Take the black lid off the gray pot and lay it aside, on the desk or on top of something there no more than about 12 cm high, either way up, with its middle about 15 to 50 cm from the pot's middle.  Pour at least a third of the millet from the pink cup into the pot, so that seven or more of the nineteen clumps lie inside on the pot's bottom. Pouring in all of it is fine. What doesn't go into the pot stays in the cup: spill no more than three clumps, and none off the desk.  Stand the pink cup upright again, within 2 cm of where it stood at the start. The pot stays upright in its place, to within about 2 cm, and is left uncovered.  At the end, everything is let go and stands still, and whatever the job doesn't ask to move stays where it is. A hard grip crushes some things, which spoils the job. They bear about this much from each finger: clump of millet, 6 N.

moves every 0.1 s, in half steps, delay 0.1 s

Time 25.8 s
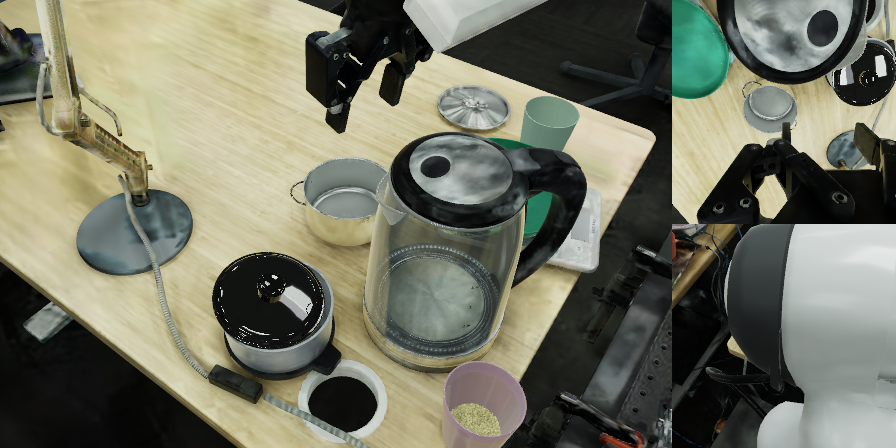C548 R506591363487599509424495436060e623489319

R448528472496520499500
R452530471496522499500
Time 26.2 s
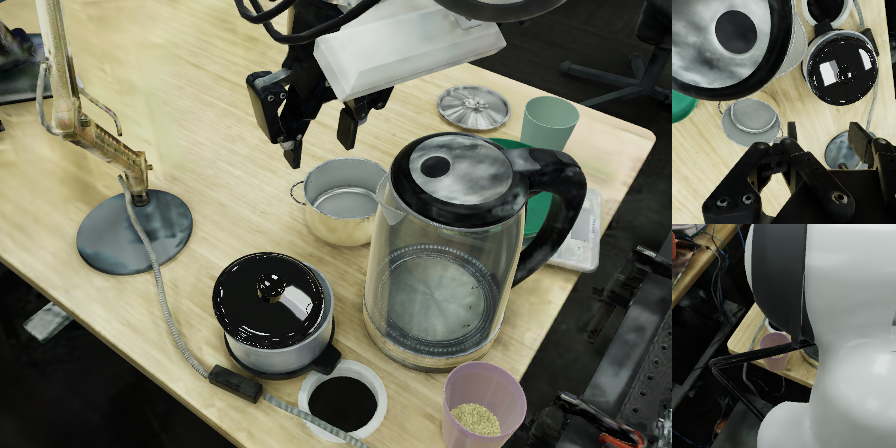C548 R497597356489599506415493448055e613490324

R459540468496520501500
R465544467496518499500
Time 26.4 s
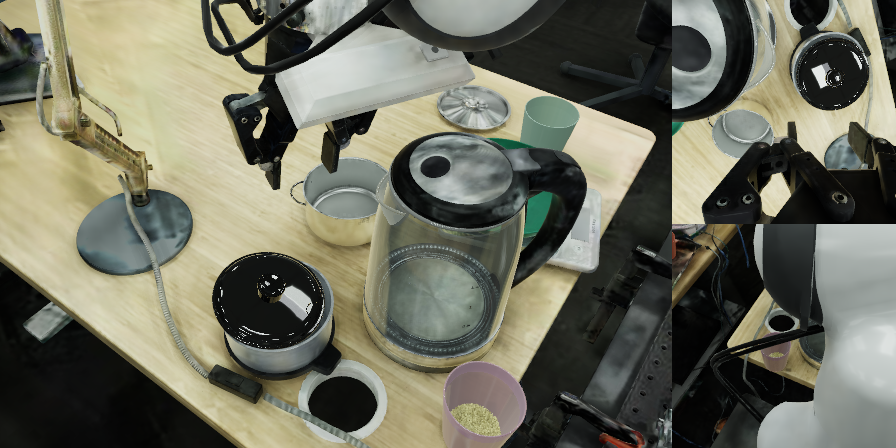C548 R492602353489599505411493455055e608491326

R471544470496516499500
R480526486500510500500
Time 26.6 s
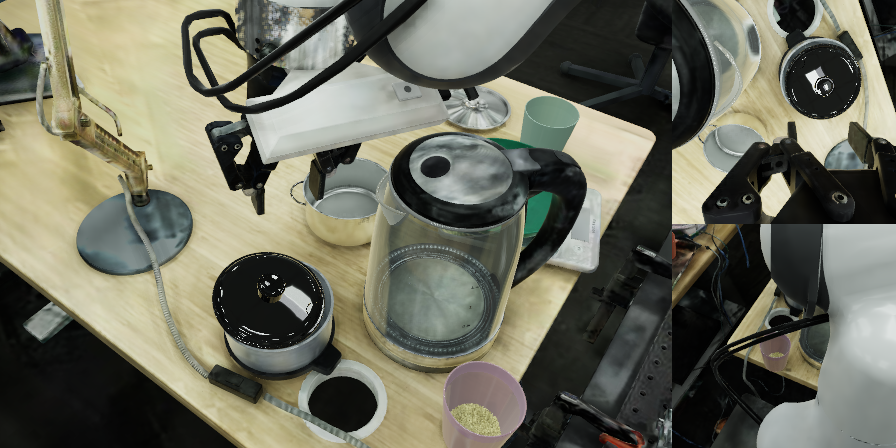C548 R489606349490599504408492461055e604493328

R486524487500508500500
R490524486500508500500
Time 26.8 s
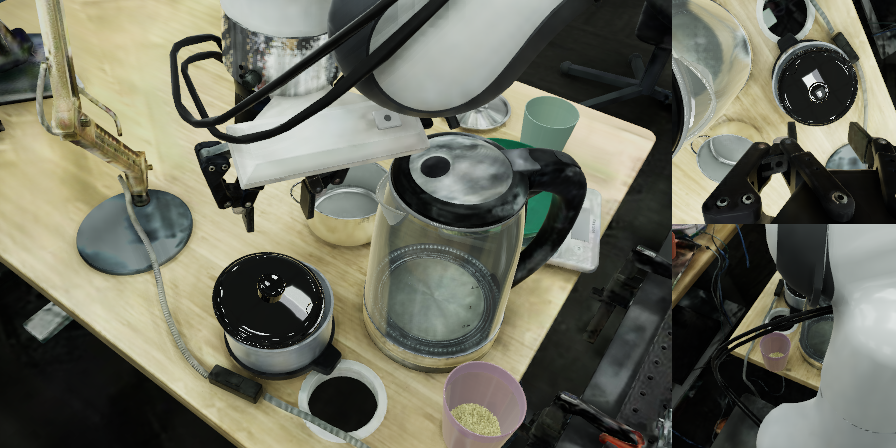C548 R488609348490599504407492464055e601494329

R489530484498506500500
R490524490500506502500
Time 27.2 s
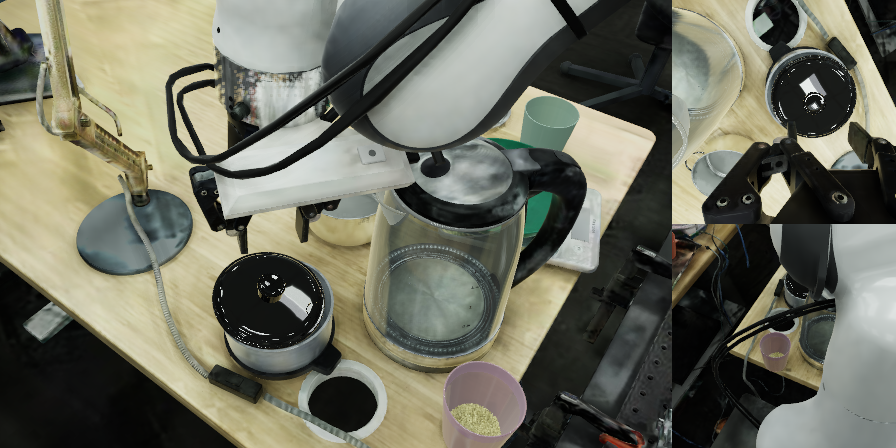C548 R486614345490599503405492469055e597495331

R496518497
R494514499
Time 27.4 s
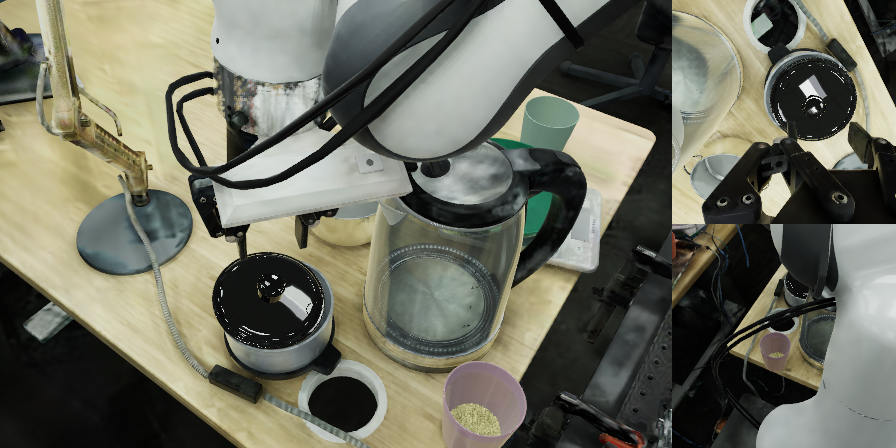C548 R486616344491600503405492469055e597495331

R496512499500502500500
R496512497
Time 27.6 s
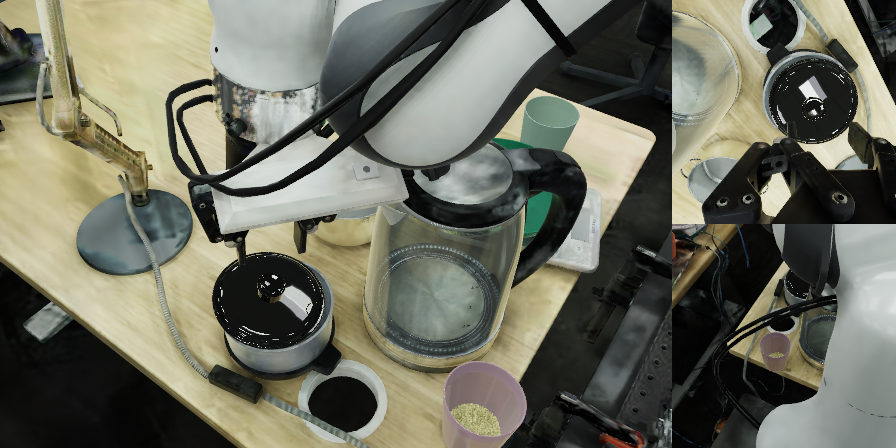C548 R486618344491600503405492469055e596496332

R496510499
R496504501
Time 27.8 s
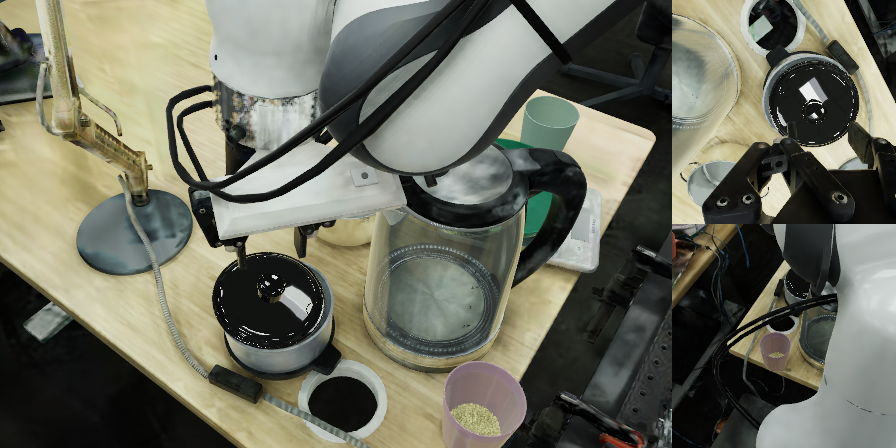C548 R485619344491600502405492470055e595496332

hold
hold
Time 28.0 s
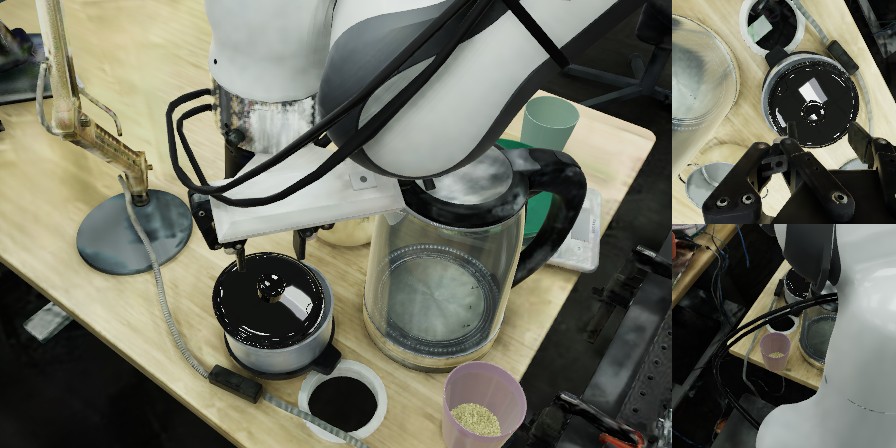C548 R485619344491600503405492470055e594496332

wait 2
R500518500506502503500
R500534498507502505500
R503542494507500507500
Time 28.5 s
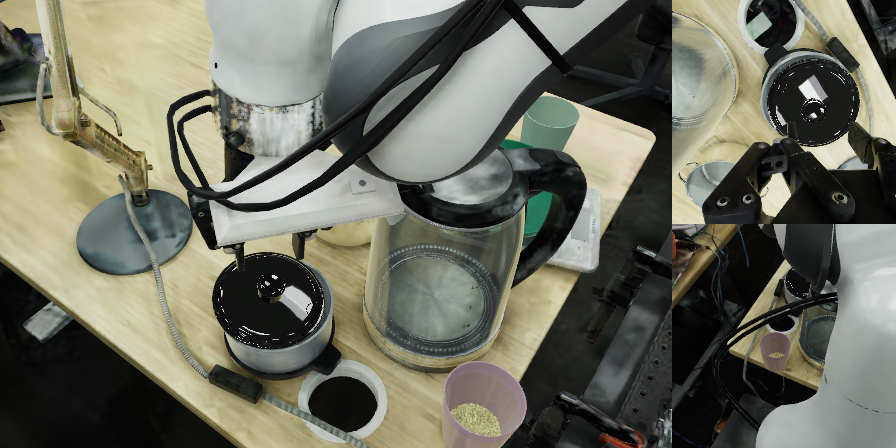C548 R485621344490599505405492470055e594497332

R500530500
R499518504
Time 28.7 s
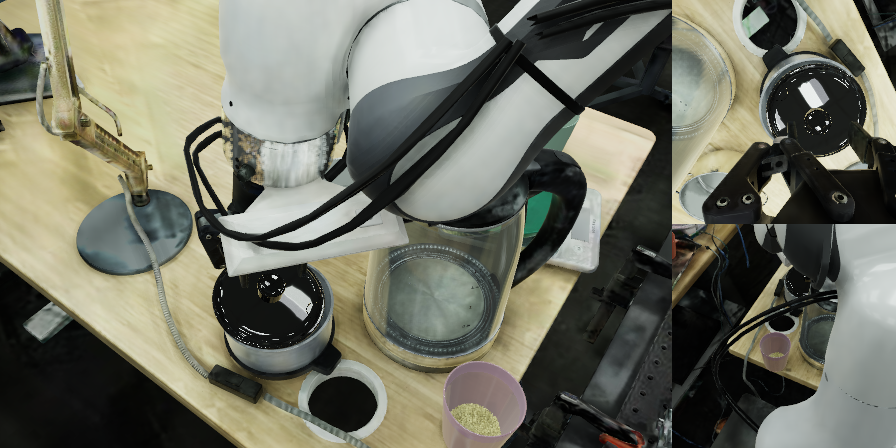C548 R485625343488599506405490470055e592497333

R496518501
R496518501
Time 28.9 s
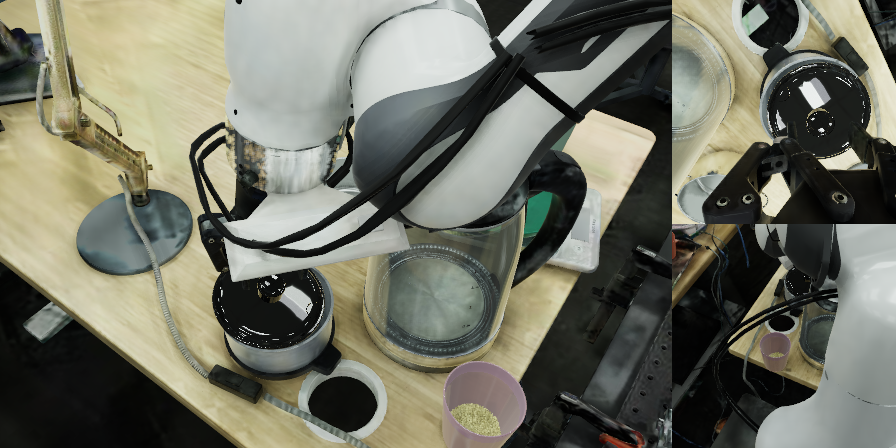C548 R485627343487599507405490470055e592498333

R498510502
R498508502
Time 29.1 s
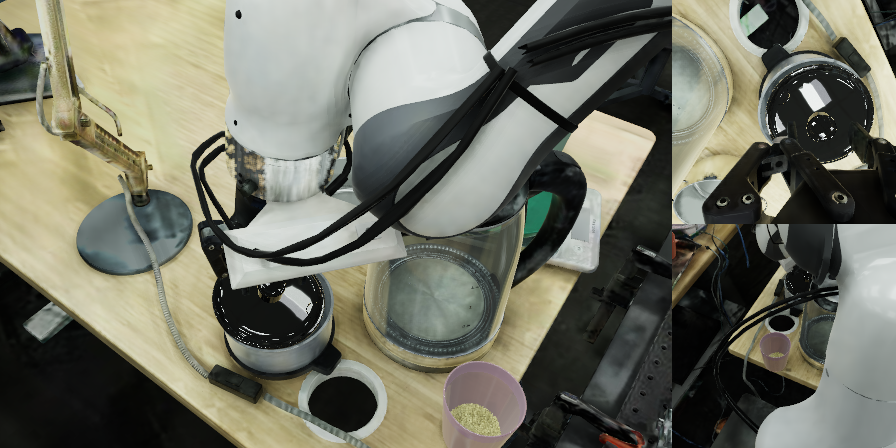C548 R485629344487599507405490470055e590498333

R498510502
R498514502
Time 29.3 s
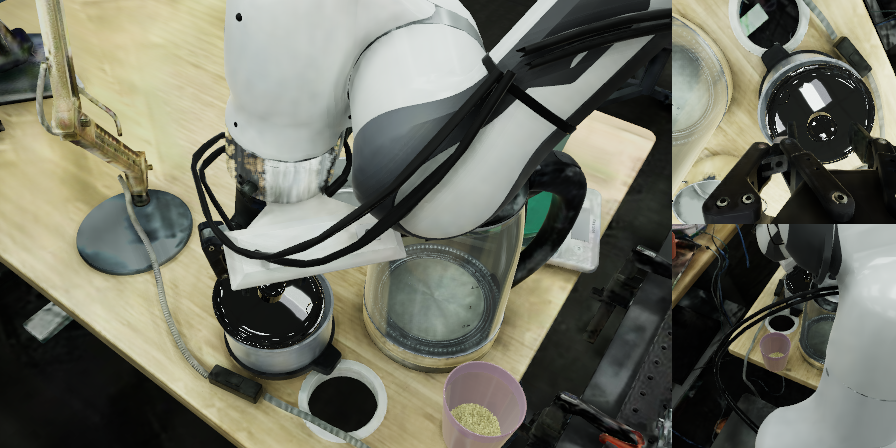C548 R485629344487599507405490470055e590499334

R498510502502500502460
R498504500502500502460
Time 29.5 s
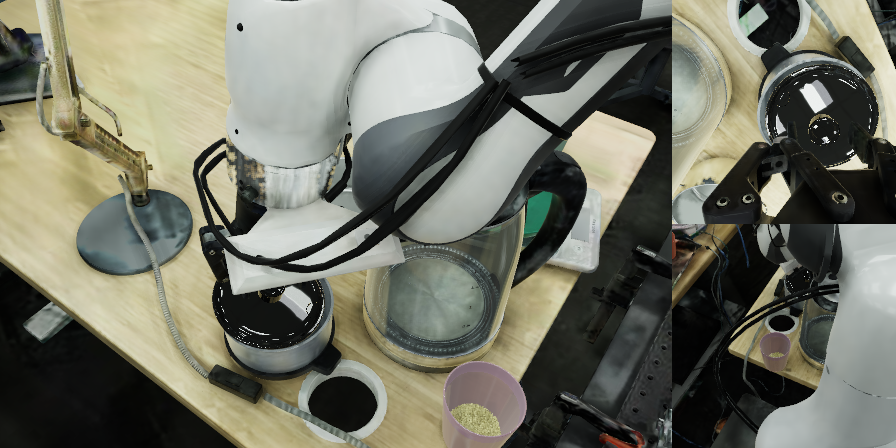C548 R485631344487599507405490470053e589499334

R500500500500500500460
R500500502500500500460
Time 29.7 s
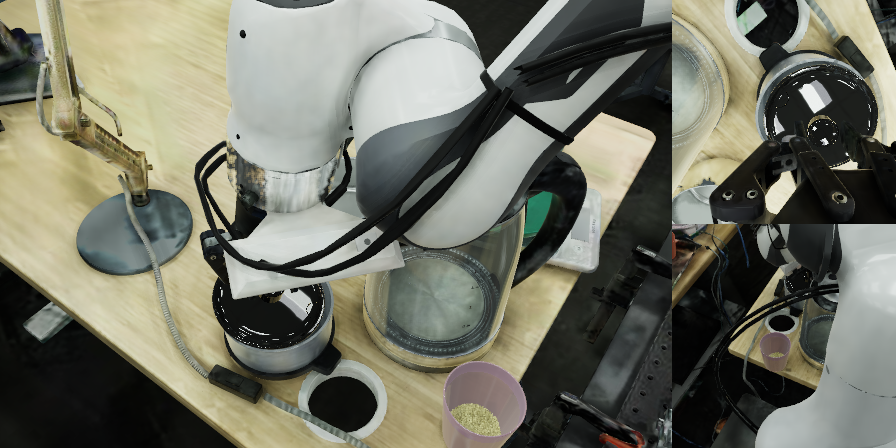C548 R485631344487599507405489470036e589499334

R500500502500500500470
R500500500500500500471
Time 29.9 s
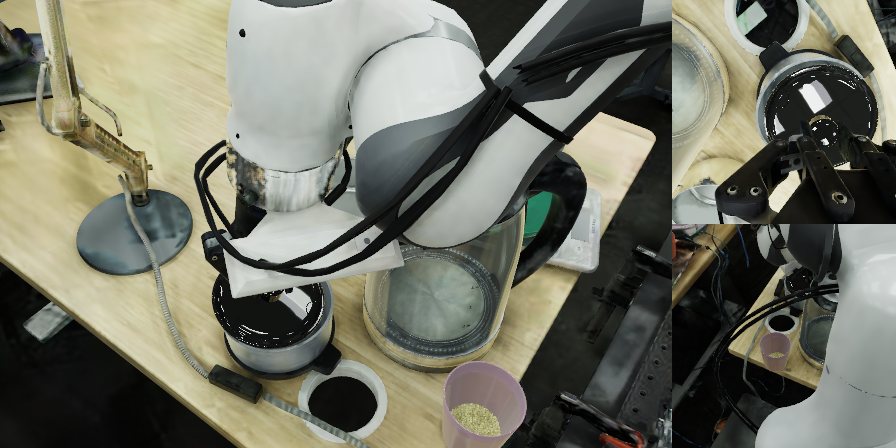C548 R485631344487599507405489470030e589499334

R500500500500500500471
R497482504500498500471
R495464505
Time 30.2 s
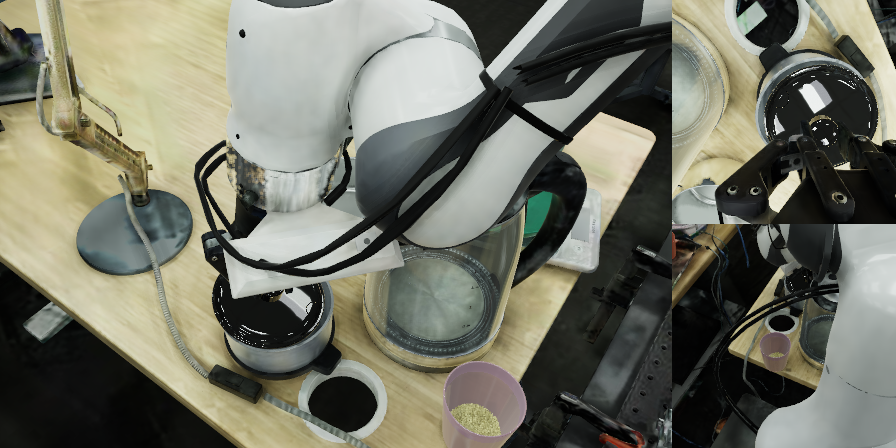C548 R484631344487599507405489470030e589499334

R482456523501488496490
R471464539499480494490
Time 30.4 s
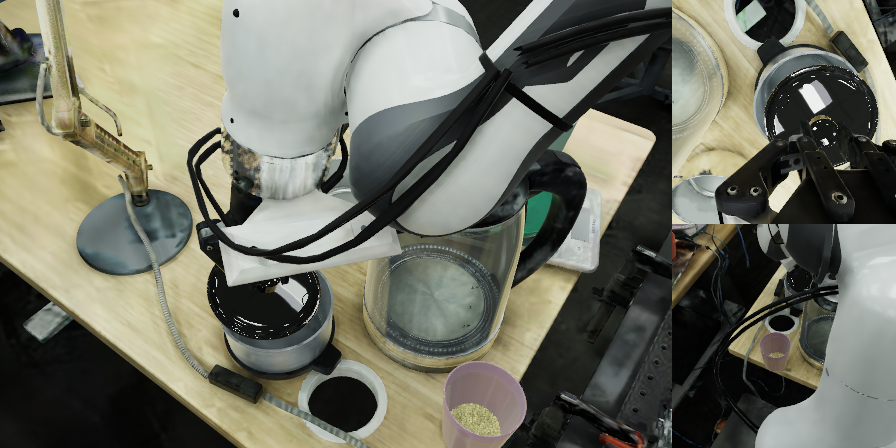C548 R483627345486599508406490468030e590499334

R460480554499478494490
R459488556499476494490
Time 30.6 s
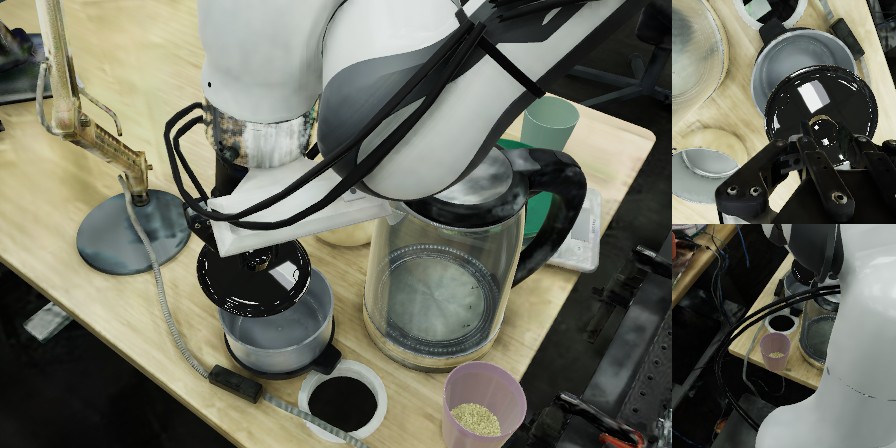C548 R480624350488599507409492460030e589499335

R464490550499474494490
R466490555499472494490
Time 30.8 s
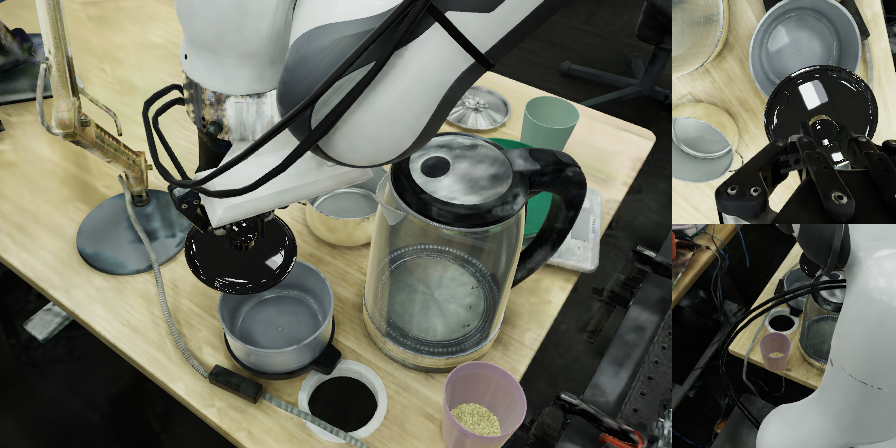C548 R476623356489599507413494452030e587501338

R469496559499472494490
R471500558499472494490
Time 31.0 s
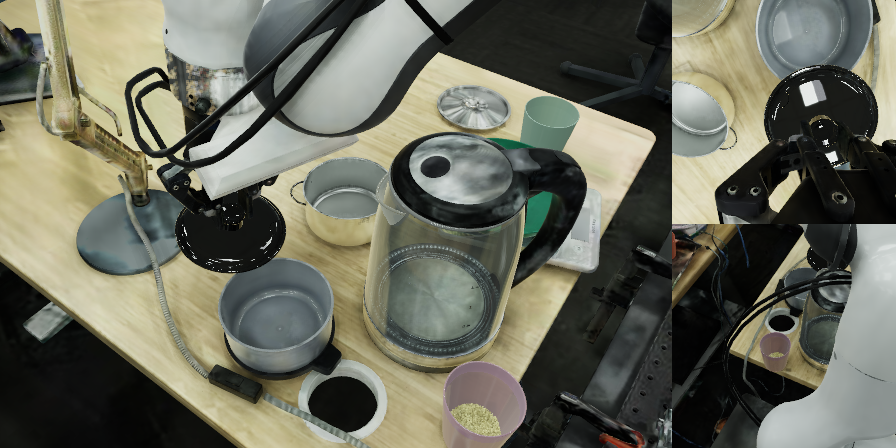C548 R473622362491599506418496443030e584504341

R475502559499472494490
R478504563501472494490
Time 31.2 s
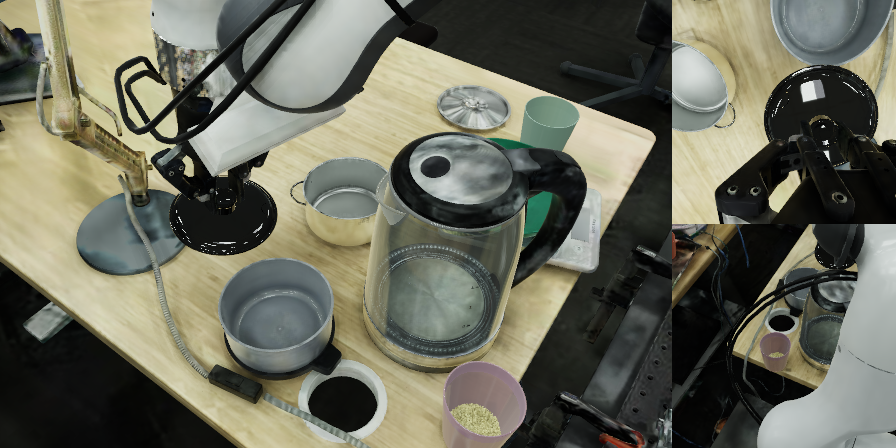C548 R470622368493600505424498435030e581507345

R480510564501470496490
R483512562499468496490
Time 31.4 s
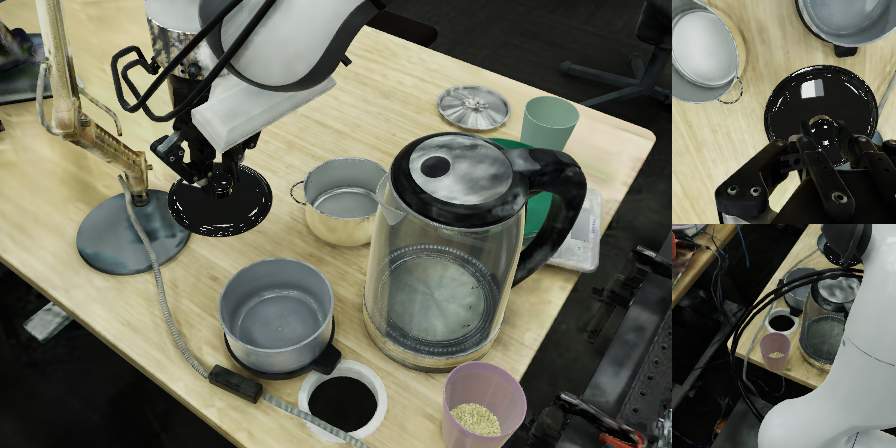C548 R468623375494600505432500427030e579510348

R489516561499468496490
R491516563499470494490
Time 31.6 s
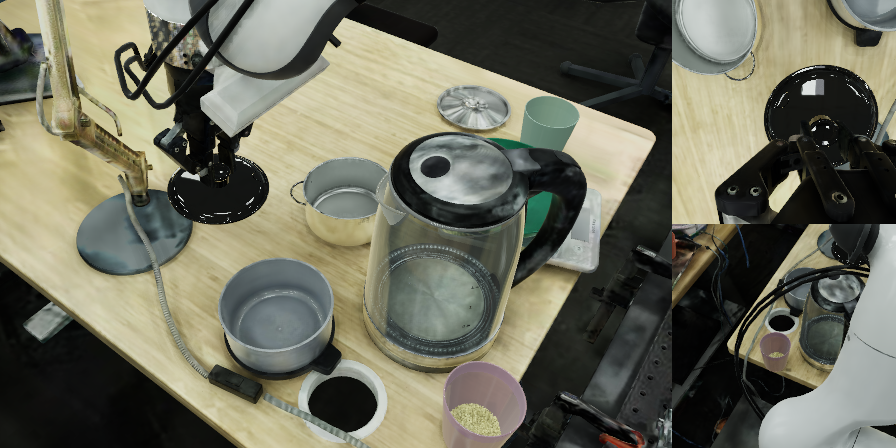C548 R467625382495600504441500419029e577513352

R493522560499470494490
R495524560499468496490
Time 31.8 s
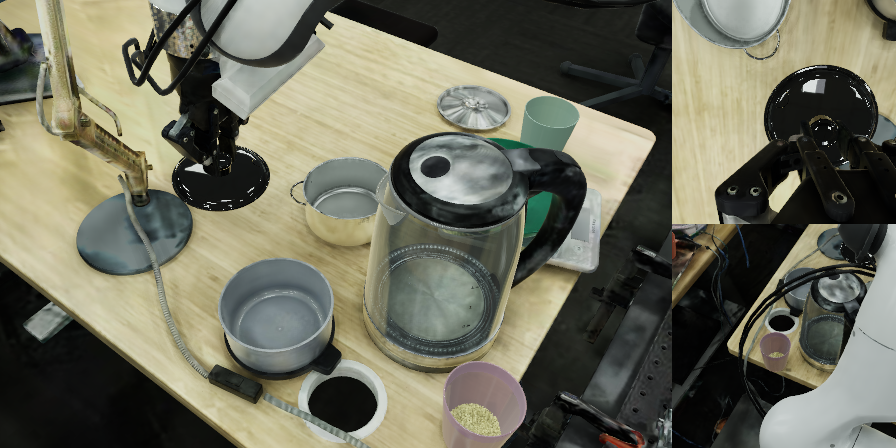C548 R466627388497600504450502413029e575516355

R501528559499468496490
R506532558497468495490
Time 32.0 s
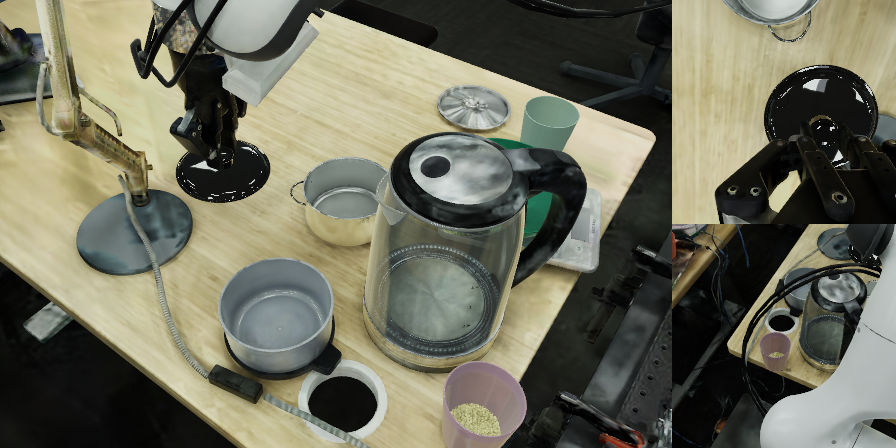C548 R466630395498600504461503408029e574520358

R505536550497468495490
R504534543498472498490
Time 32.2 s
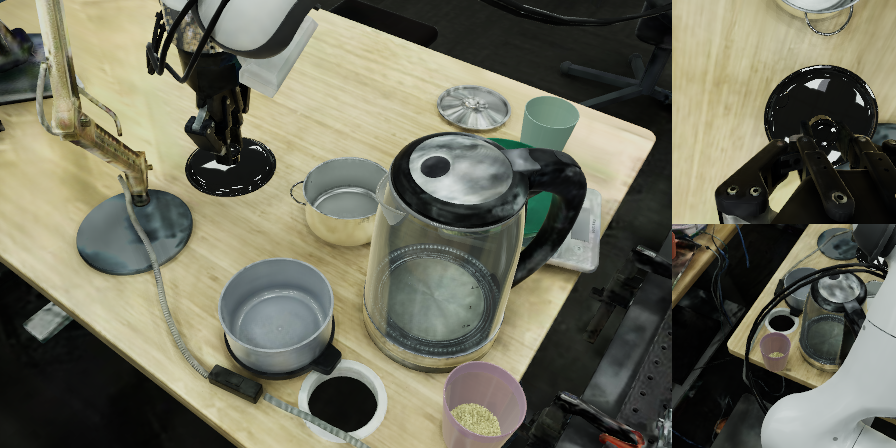C548 R467634401499600503472503404029e573523362

R505522527498482498490
R503518517498484500490
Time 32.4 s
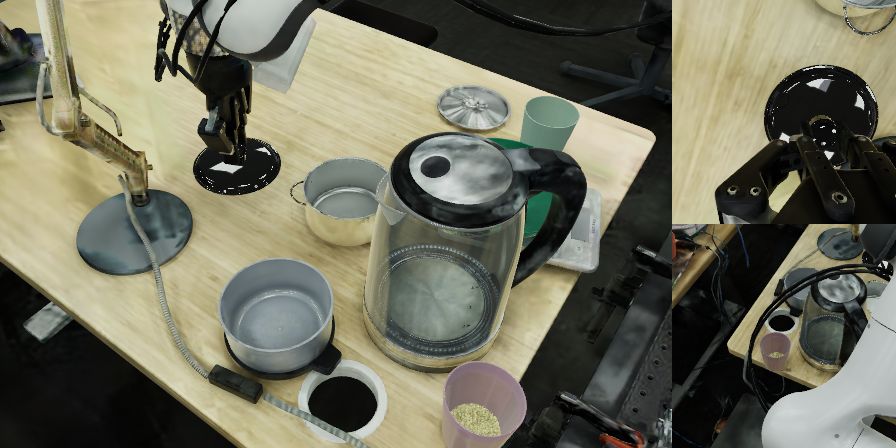C548 R468638405500600502481502402029e572527364

R504520513498482500490
R504524513498484500490
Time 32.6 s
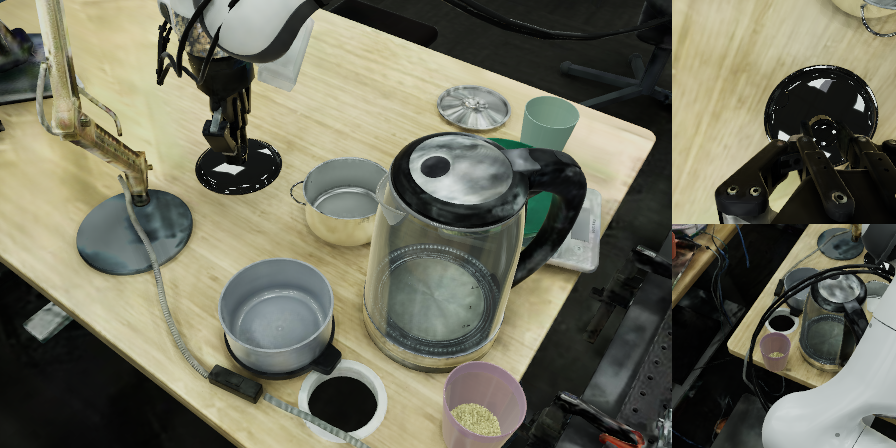C548 R468640406501600502487502401029e572528366

R500518510498488500490
R499508506500492500490
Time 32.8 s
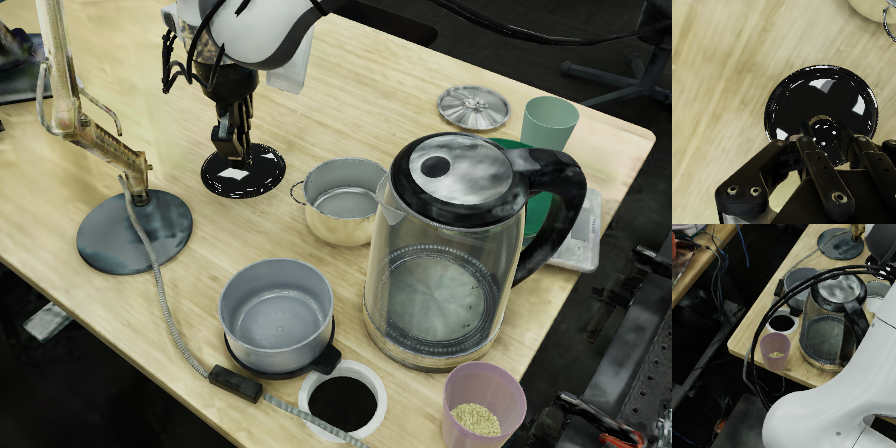C548 R469643408501600502492502400029e572530367

R502508502
R500510500
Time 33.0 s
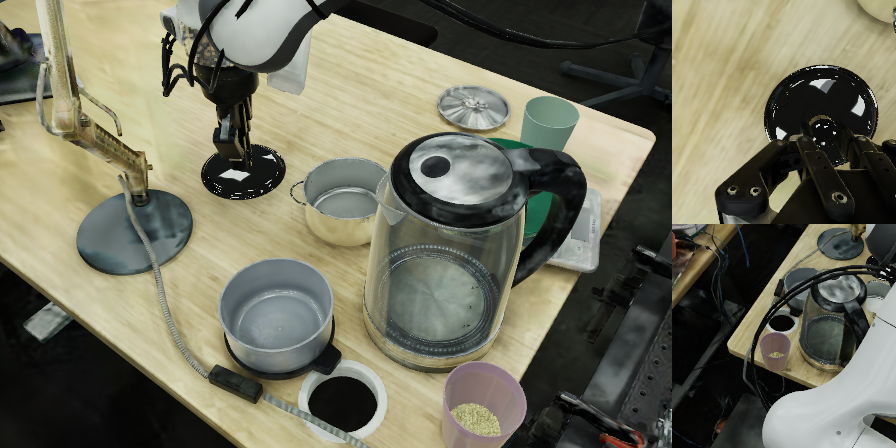C548 R469643408501600502495502400029e571531367

R500514500
R500514502500498500490
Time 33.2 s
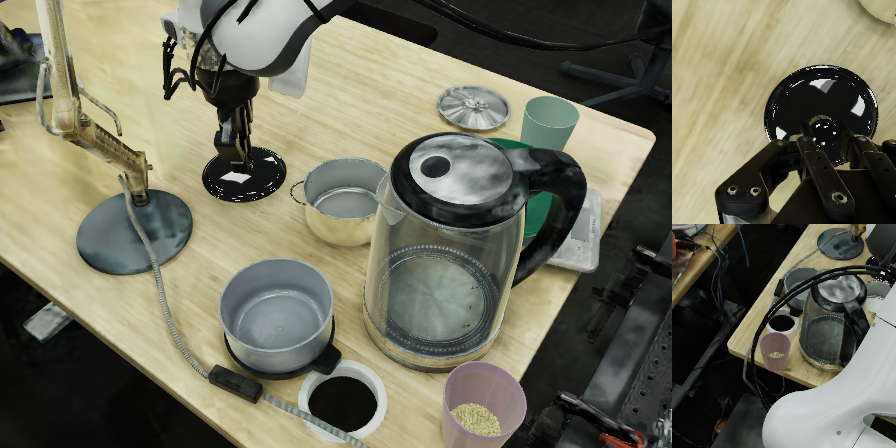C548 R469645408501600502495502400029e571531367

R500510502
R498504502
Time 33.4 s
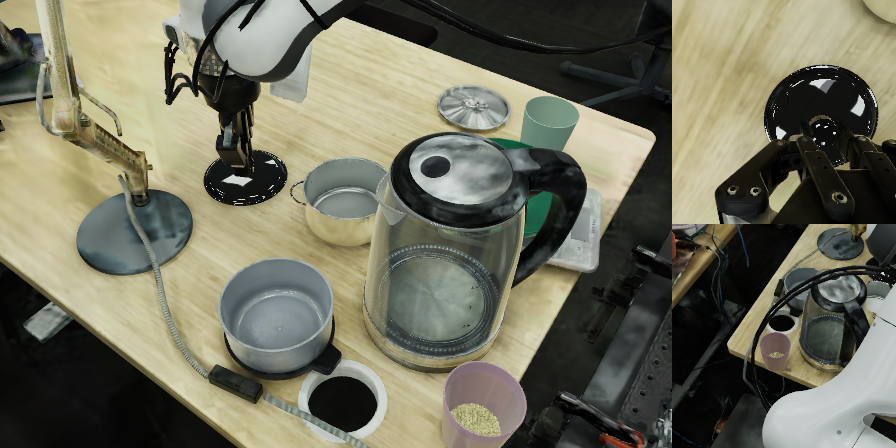C548 R469646408501600502495502400029e571532368

hold
hold
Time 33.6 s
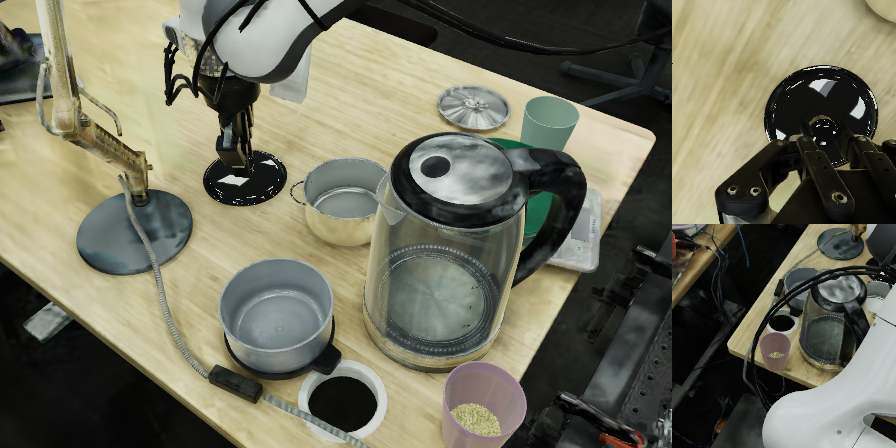C548 R469646408501600502496502400029e571532368

hold
R498500502500500502524
R498498500500500502524
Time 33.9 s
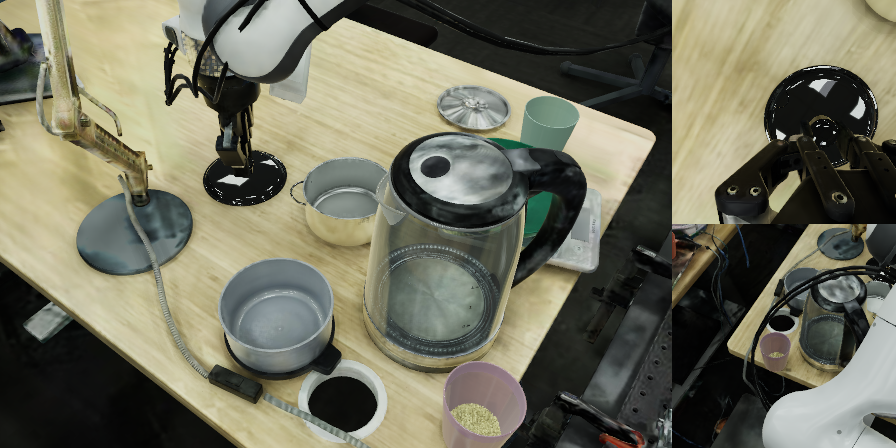C548 R469646408501600502496502400029e571532368

R500498500498500500524
R502498498498500500515
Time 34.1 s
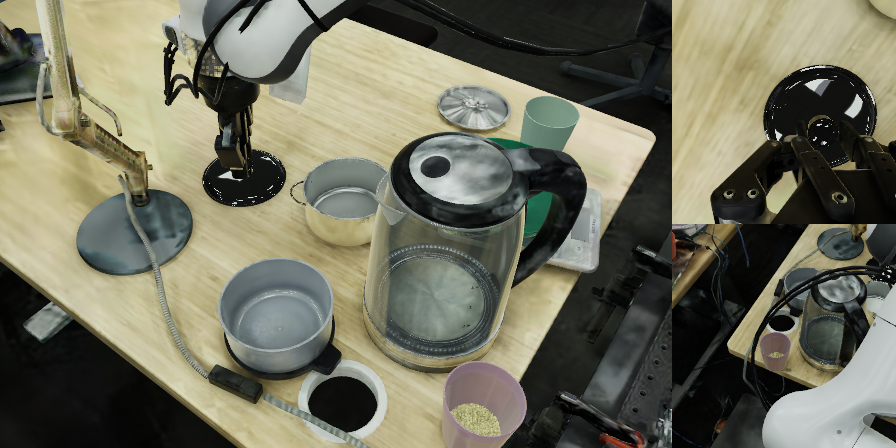C548 R468647408501600502496502400043e571532368

R500498500498500500506
hold
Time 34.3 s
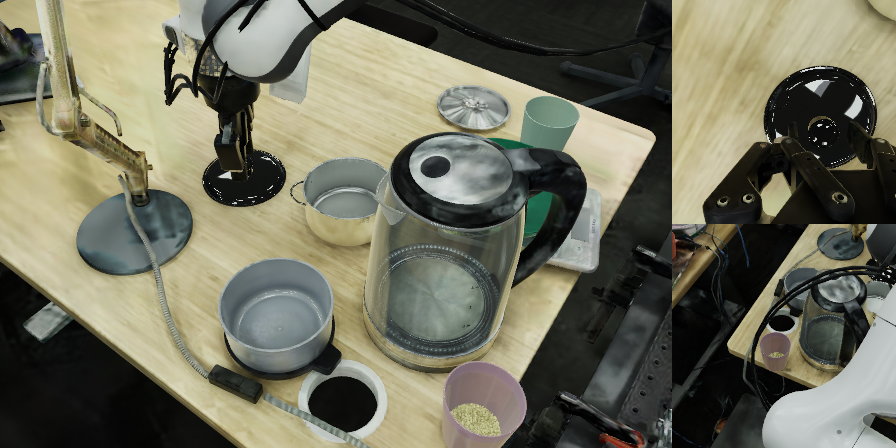C548 R469647408501600502496502400053e571532368

hold
R500496498
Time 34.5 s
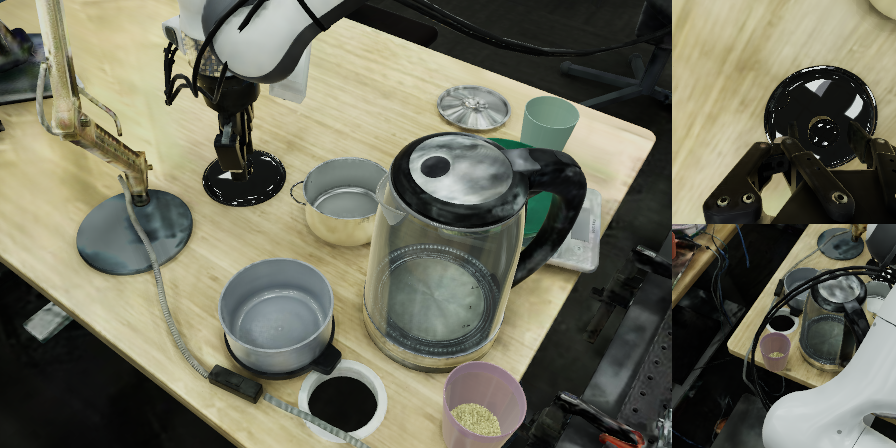C548 R469647409501600502496502400053e571532368

R500496498
R500496498
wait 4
R502480498500496500535
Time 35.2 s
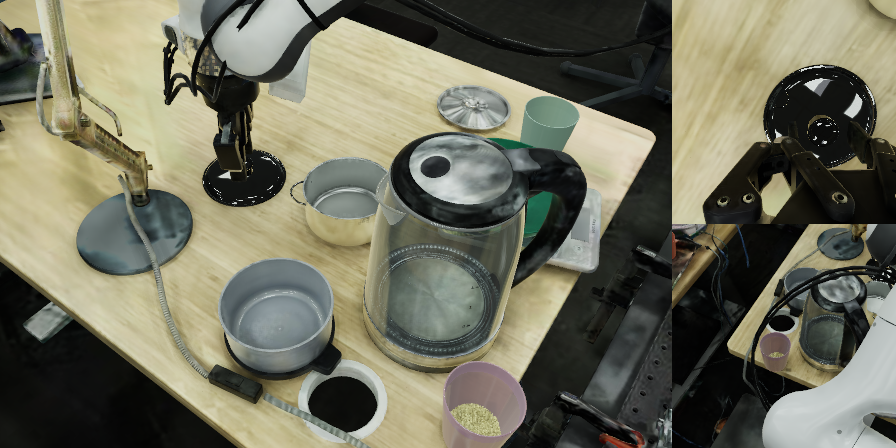C548 R468646408501600502496502400053e571532368

R503464496502494498535
R509454473507482495532
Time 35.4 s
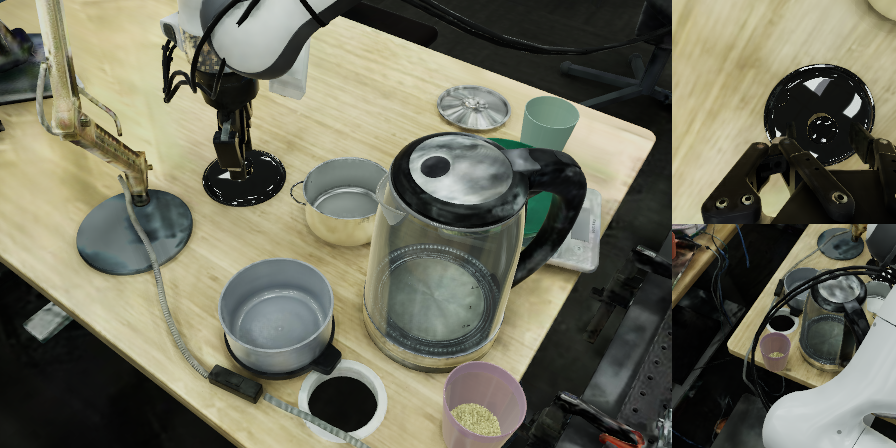C548 R468644408501600502497502400061e571531367

R513460452512472492522
R515470438514472492512
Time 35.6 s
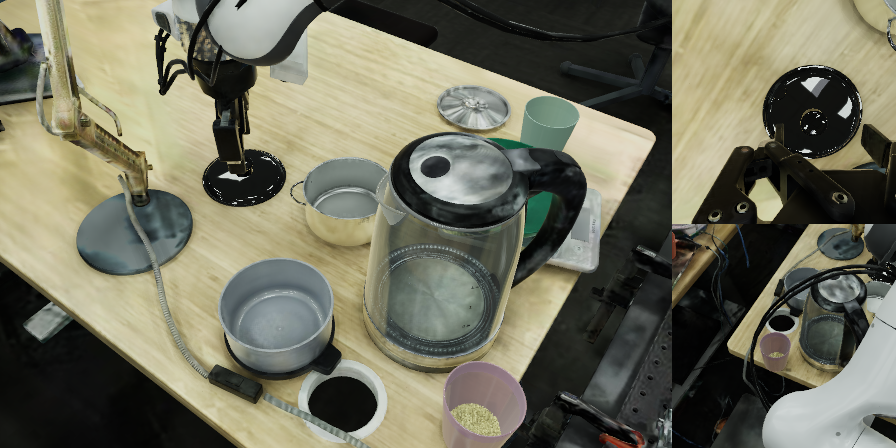C548 R469639405503600505506504400081e572527365

R519472440513474494500
R520474445511476496500
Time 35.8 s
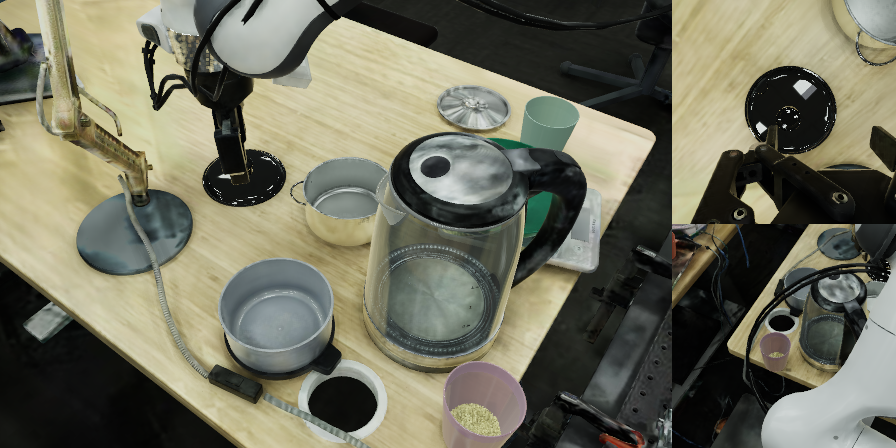C548 R470636398505599510516509402088e573523361

R521476441511476496500
R519478438511478494500
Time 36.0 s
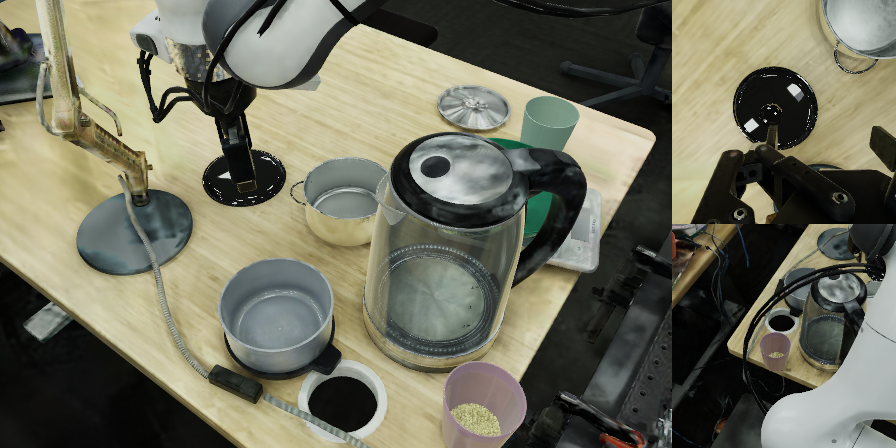C548 R472633392506599514526512404088e575518358

R519478438513478494500
R521480441513478494500
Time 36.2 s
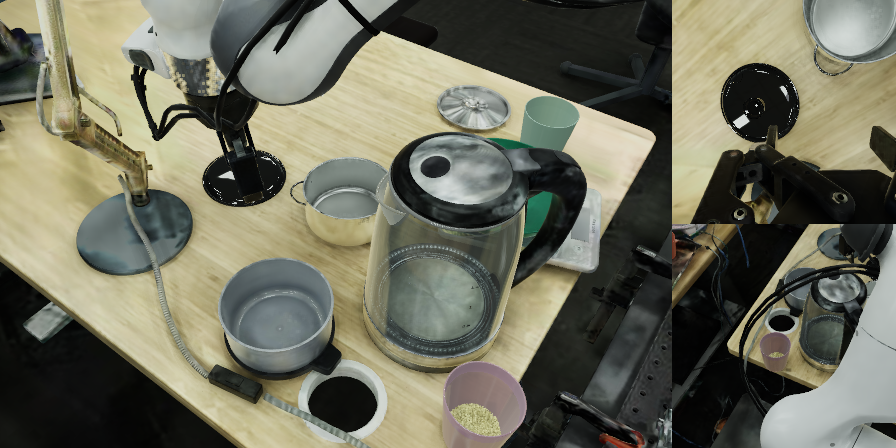C548 R474631386507598518534515407088e577514354

R525482440511476496500
R525482440511476496500
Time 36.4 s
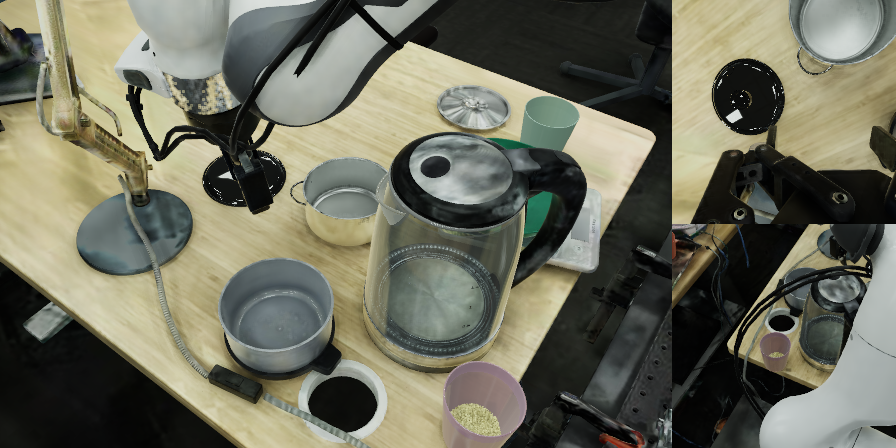C548 R476629379507597523542518411088e578511350

R525484441511476496500
R523484439511478494500
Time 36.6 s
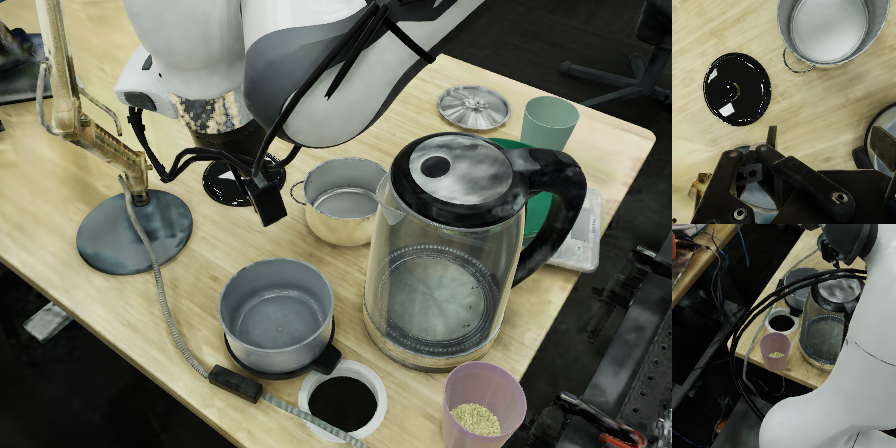C548 R479627372507596527551520416088e581508346

R525486440511478494500
R527486442513476494500
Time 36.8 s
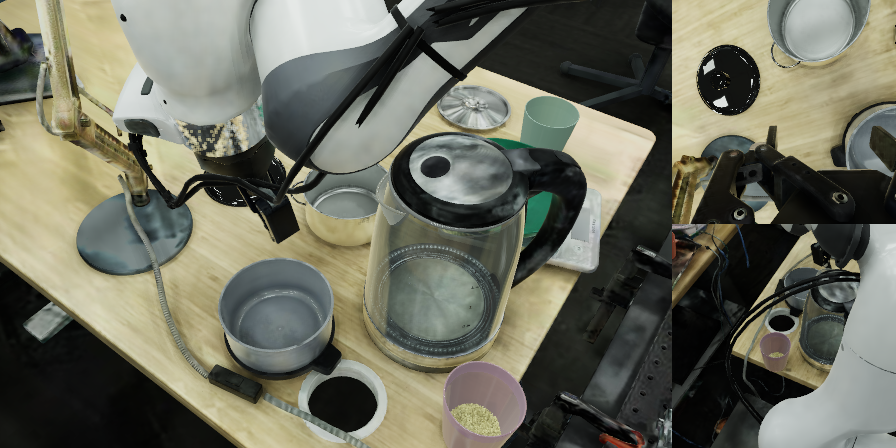C548 R481625366507595531558522421088e582505343

R529486440513474494500
R531488441511474494500
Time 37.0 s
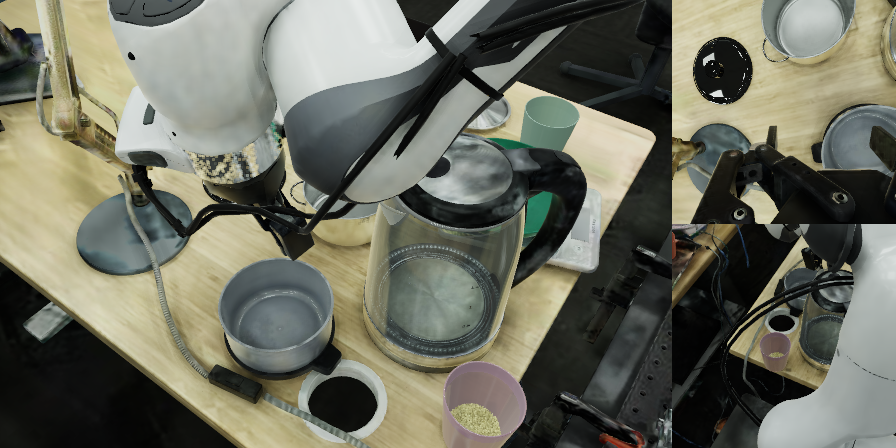C548 R484624359506593536566523428088e584503339

R531488443511476494500
R532490445513474494500
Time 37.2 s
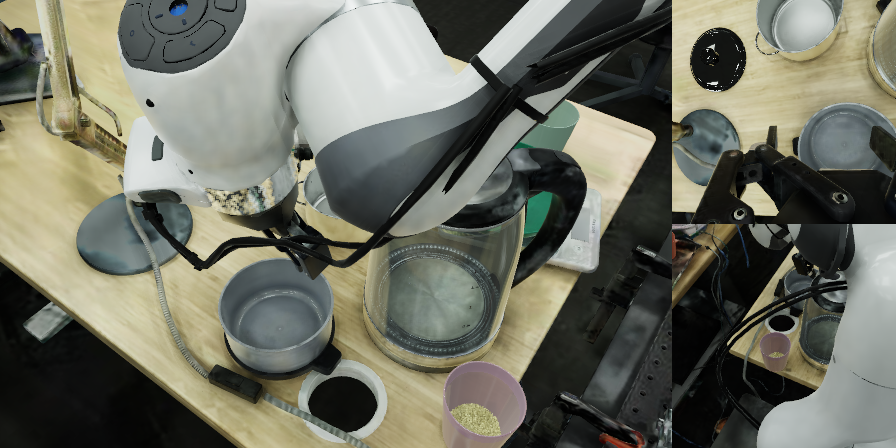C548 R487623353504592540573524436088e587501335

R535492443515472495500
R539494442515472495500
